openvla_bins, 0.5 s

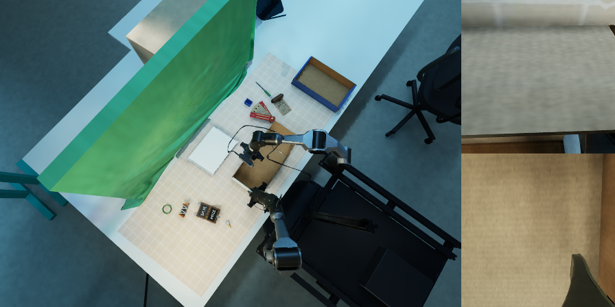R 104 19 1204, -10 40 91, -79 -59 17, 26. L 108 204 1160, -38 -7 92, -59 78 -18, 8. Camera 1218, 0 -21 -98

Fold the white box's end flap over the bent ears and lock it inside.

136 108 105 125 135 176 67 103 152 122 131 131 132 0
